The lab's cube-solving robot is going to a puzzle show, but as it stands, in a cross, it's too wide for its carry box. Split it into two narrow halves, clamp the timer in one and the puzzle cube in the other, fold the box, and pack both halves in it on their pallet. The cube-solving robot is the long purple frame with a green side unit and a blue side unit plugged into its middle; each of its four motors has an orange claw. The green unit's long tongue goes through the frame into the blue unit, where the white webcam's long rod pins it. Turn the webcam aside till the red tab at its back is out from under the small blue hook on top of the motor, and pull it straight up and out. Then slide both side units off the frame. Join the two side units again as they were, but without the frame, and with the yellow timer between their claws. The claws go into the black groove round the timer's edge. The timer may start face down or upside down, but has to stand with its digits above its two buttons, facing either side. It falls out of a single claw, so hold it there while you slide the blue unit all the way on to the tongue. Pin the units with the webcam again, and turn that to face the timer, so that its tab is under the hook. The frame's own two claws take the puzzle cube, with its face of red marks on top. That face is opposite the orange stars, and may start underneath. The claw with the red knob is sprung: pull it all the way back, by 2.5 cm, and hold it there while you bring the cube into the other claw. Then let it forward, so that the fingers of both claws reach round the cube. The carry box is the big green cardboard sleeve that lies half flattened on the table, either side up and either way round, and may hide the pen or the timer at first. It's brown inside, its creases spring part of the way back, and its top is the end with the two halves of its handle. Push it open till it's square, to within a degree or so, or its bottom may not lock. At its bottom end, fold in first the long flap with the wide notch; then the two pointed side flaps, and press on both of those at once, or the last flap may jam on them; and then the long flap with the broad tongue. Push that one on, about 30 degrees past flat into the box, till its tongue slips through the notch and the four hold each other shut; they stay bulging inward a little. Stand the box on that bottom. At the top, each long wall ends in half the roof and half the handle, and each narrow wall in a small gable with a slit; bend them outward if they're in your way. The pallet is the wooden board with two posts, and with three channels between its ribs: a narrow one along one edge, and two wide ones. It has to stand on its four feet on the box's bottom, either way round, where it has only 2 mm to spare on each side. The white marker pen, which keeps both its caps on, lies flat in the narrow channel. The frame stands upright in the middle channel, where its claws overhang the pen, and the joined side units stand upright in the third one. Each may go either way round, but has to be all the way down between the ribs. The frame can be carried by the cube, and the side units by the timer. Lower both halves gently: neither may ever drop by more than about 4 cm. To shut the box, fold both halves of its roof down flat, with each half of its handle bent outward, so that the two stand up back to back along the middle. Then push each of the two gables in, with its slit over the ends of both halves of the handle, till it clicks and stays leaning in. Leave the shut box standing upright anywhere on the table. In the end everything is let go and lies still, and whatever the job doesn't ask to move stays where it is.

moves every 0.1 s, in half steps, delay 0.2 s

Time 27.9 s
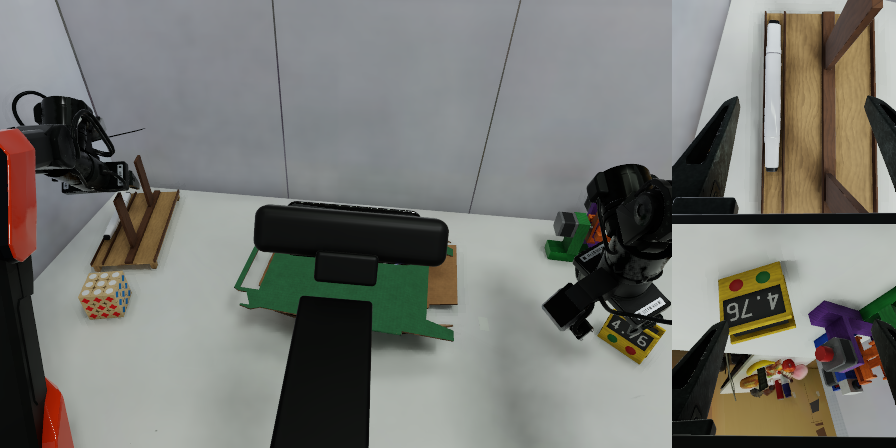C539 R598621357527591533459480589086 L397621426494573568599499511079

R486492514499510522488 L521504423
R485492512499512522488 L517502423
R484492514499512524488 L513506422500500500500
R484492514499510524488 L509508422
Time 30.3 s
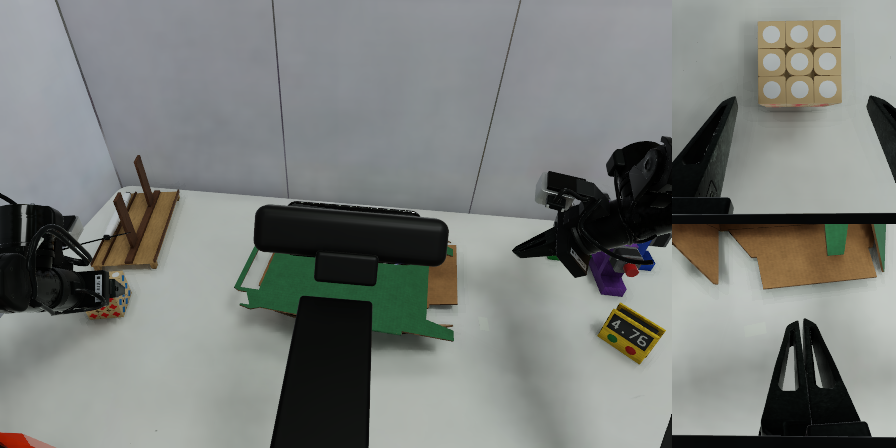C539 R569612373435567535536487592000 L407631369493576564599500511081

R490492503501506512500
R492492503501504510500
R491490505501506512500
R489490505502506516500
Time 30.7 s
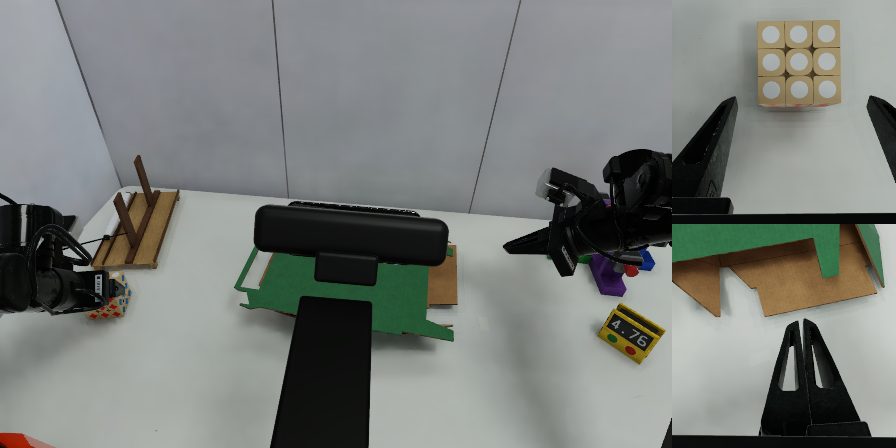C539 R566612375428559538543494590000 L407631369493576564599500511081

R486490504502506516500
R488490503501504512500
R492492501503502506500
R498492498
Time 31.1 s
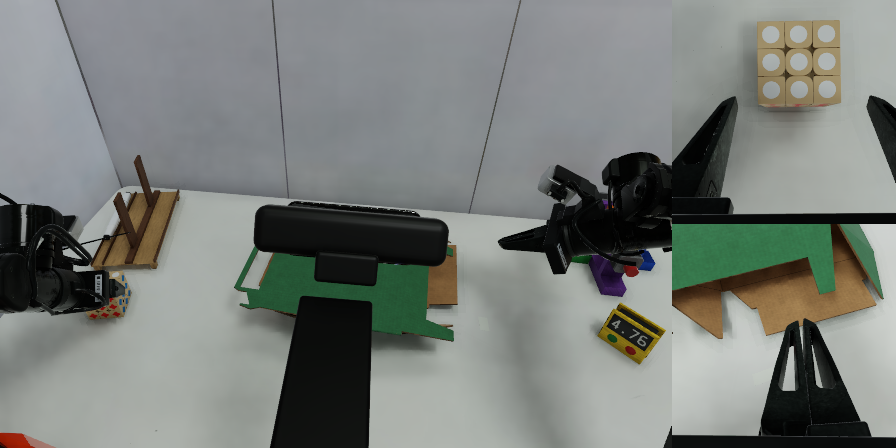C539 R565611377424551541547499588000 L407631369493576564599500511081

R498492496
R498492498
R500494498
R500494498
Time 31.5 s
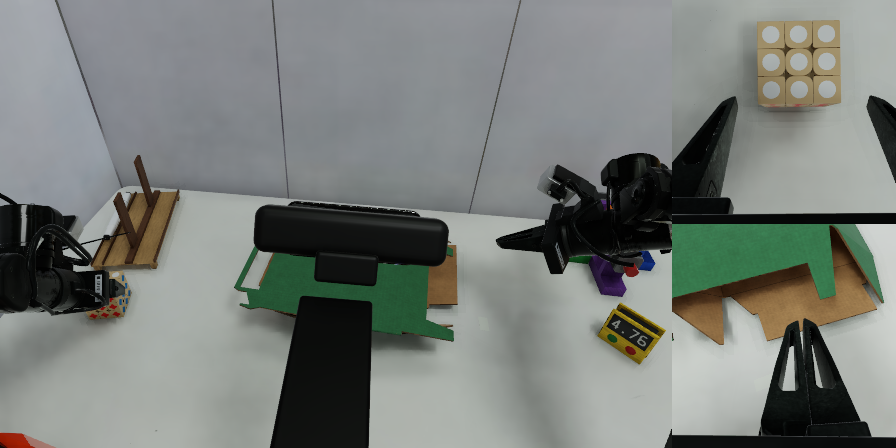C539 R564611377424550542548500588000 L407631369493576564599500511081

R500494498
R500494498
R500494498
R500494500
R500496500
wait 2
L498520514498500500500
L495536529
L494554535
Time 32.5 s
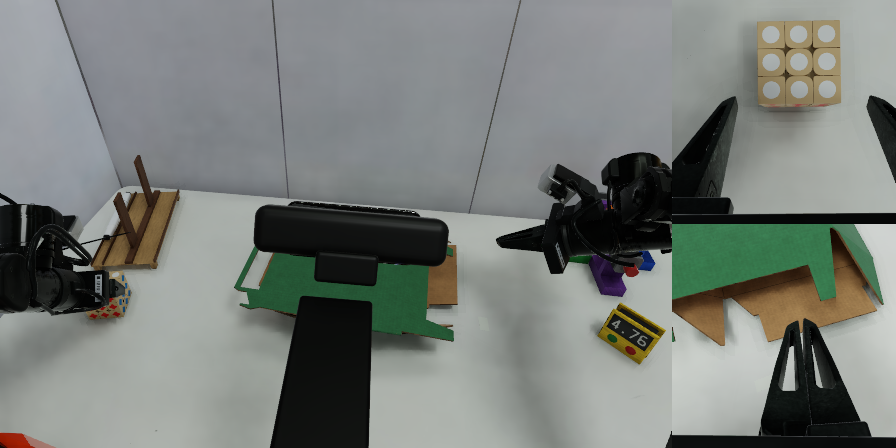C539 R564611377424550542548499588000 L407631370493576565599500511081

L496560533494500499500
L498544518494500499500
L500524504494500499500
L502508500496500500494
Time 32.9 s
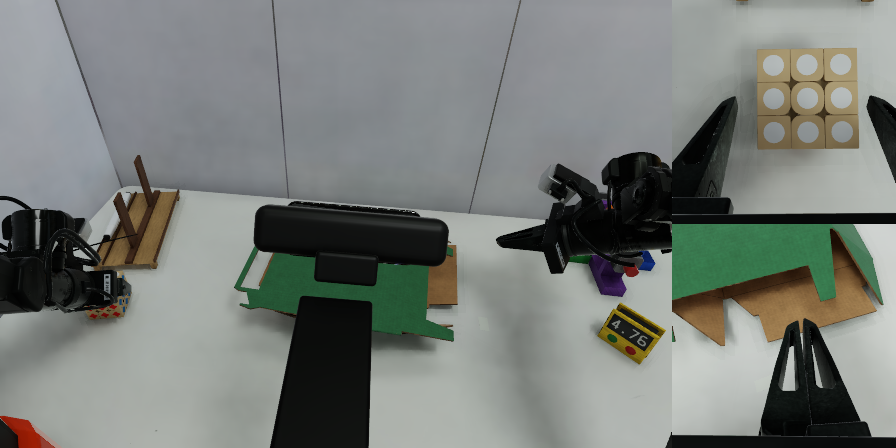C539 R564611377424550542548499588000 L405638376493576565599500511081

L502504500498500500494
L502504500500500500488
L502504500500500500488
L502502500498500500488
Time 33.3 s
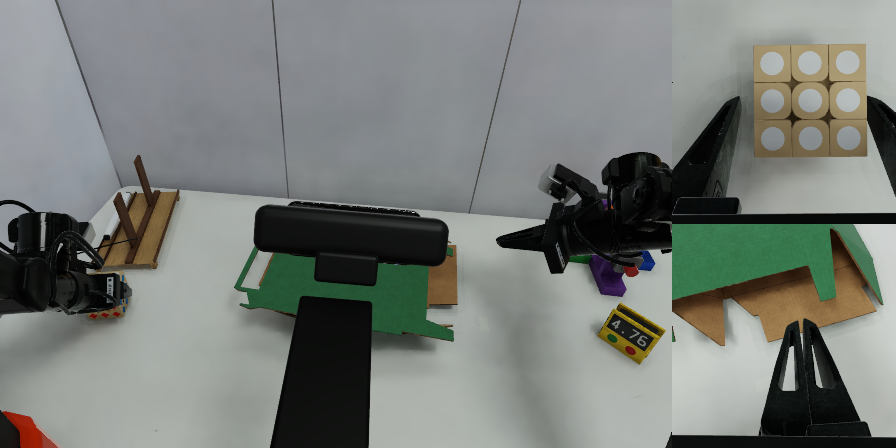C539 R564611377424550542548499588000 L405640376493577564599500511074

L502504500498500500488
L502504500498500500488
L502502500500500500488
L502502500500500500488
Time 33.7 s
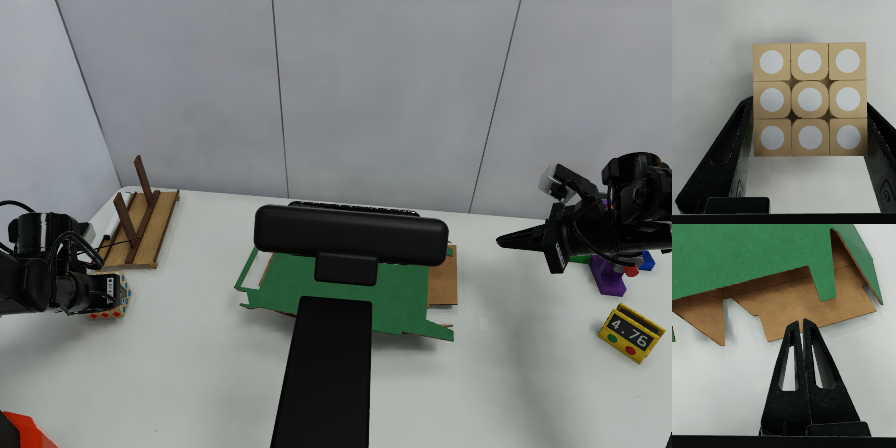C539 R564611377424550542548499588000 L405640376493577563599500511057

L500502502500500500494
L500502502500502500494
L500502502500502500494
L502500502500500500504
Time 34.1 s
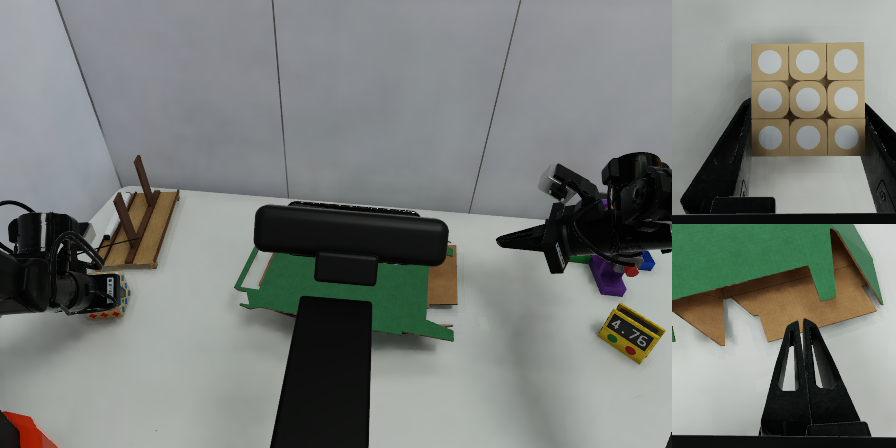C539 R564611377424550542548499588000 L405640376493577564599500511055

hold
hold
L510462479
L517422456498500498500
L544400448502500486500
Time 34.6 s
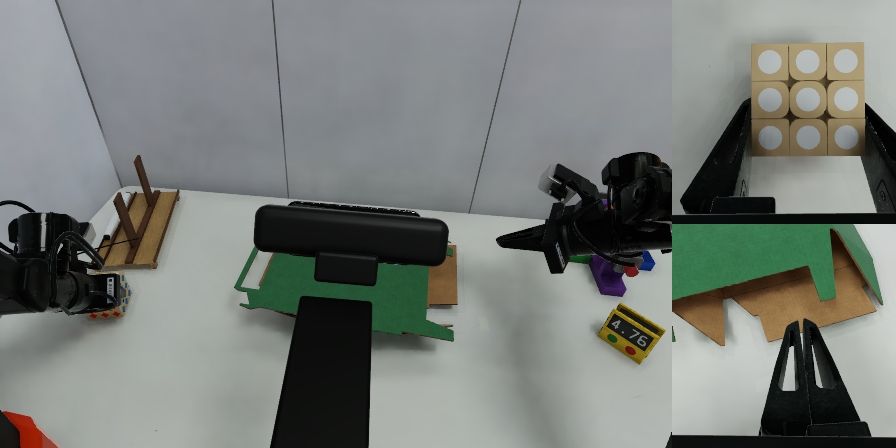C539 R564611377424549542548499588000 L406640375493578563599500511055

L567398454509498475500
L576426459505502473500
L570446463503506475500
L563458470501508476500
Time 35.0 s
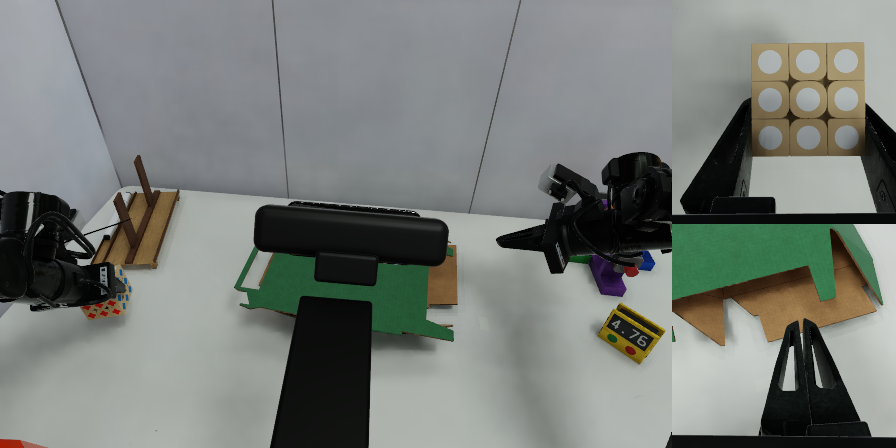C539 R564610377424549542548499588000 L414626365501580560598488514055

L563464468497512474500
L567466470495514472500
L555470475495512478500
L557474475493514479500
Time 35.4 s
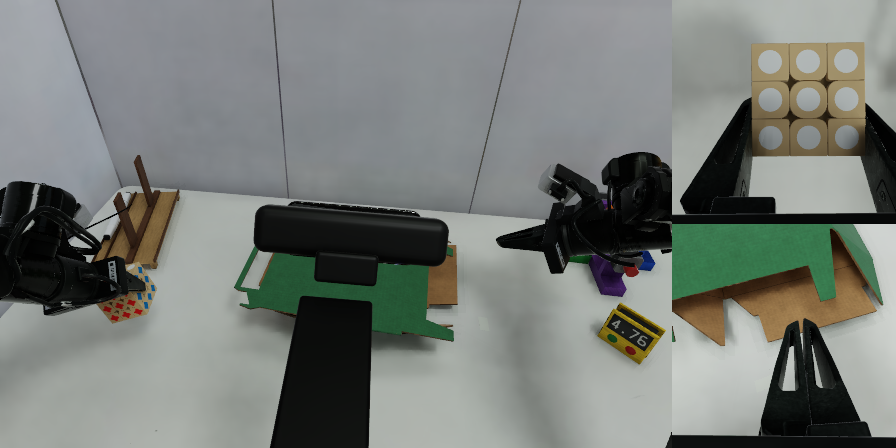C539 R564610377424549542548499588000 L427619358519580557595470510055

L563474472489518477500
L550480480492516483500
L550482480490514483500
L561484475483514480500
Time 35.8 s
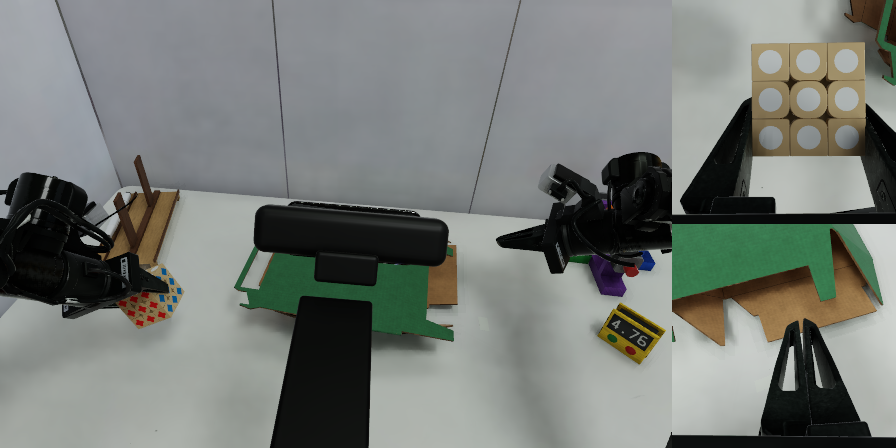C539 R564610377424549542548499588000 L438615353536579550590457503055

L556486477484514484500
L558488481484510484500
L568490478480508482500
L566490476480510484500
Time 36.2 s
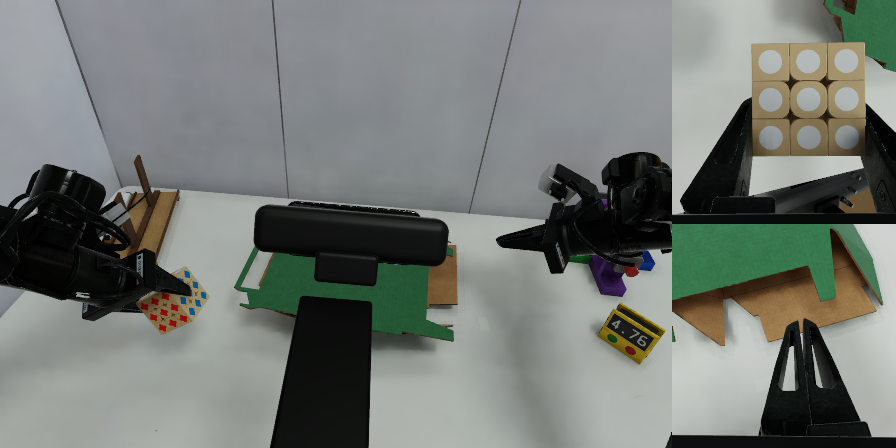C539 R564610377424549542548499588000 L448612348549578539584446502055

L568492478480506486500
L572494475476502487500
L570496476478504488500
L570500480479500490500
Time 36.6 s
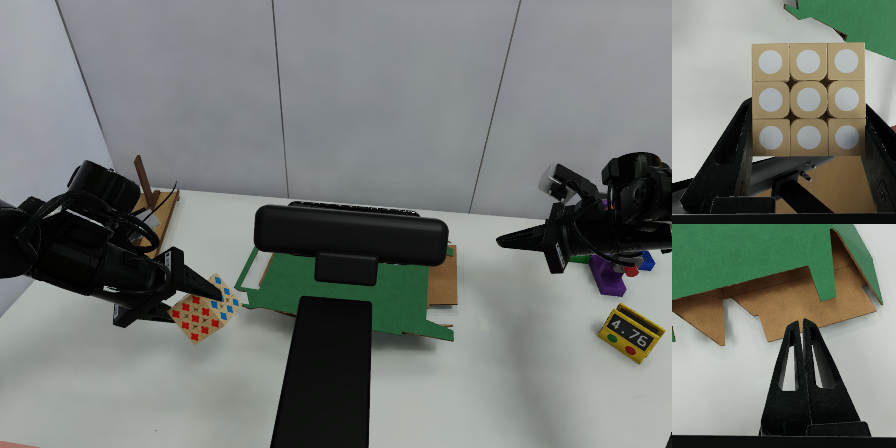C539 R564610377424549542548499588000 L461610343559577526577437510055

L574502479477498491500
L572502479477500493500
L572504479477498493500
L576506479475494493500
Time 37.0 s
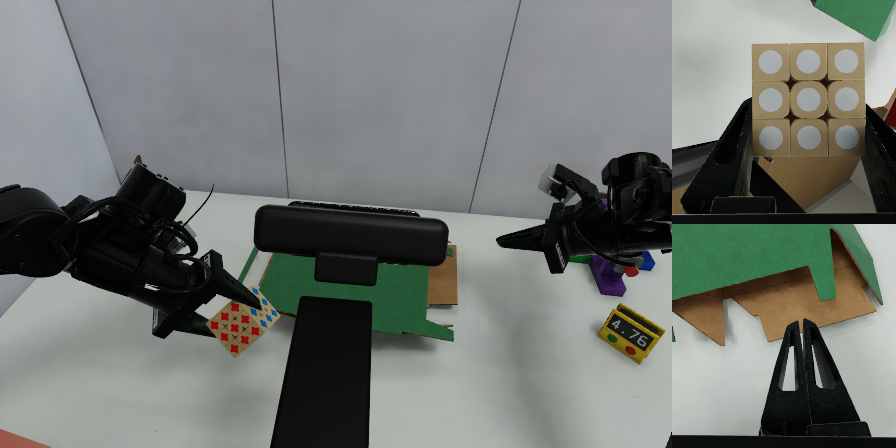C539 R564610377424549542548499588000 L474610339564575515572434522055

L572508479475496495500
L572510481475496497500
L575512483475494497500
L572512481477496497500
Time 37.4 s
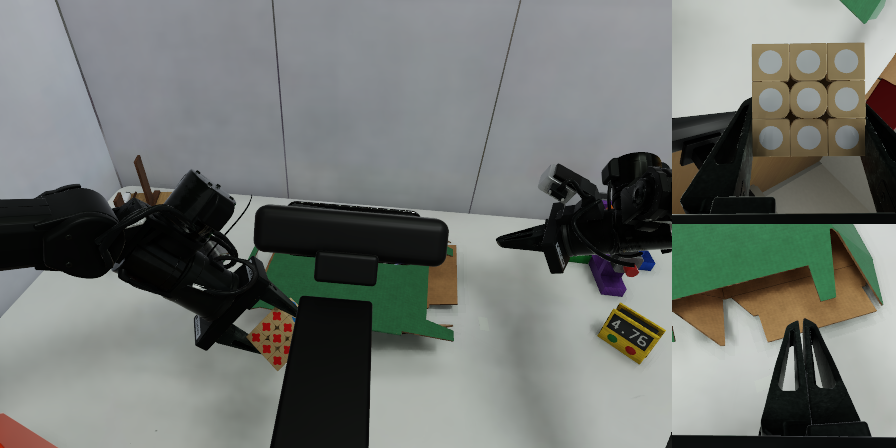C539 R564610377424549542548499588000 L487610335567574505568436537055

L574516481476496499500
L576516481474494499500
L575518483476494499500
L575522483476494501500
